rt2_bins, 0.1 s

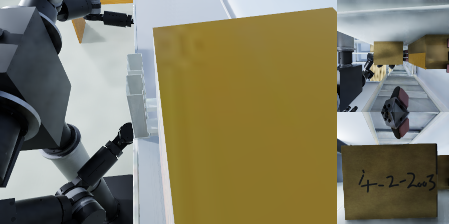R 519 147 115, 41 55 73, 48 55 -69, 114, tips -35 86 165, 59 207 224, 59 233 198, 54 253 168. L 557 437 109, 22 -59 78, -43 66 61, 117, tips -33 -92 163, 54 -217 211, 54 -242 184, 47 -261 153. Camera 410 -592 890, 6 62 -79, 99 -10 0

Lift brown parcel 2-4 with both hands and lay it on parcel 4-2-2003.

0 128 129 132 128 128 128 6 128 128 128 128 128 128 128 128 128 128 128 128 128 127 133 128 128 128 11 128 128 128 128 128 128 128 128 128 128 128 128
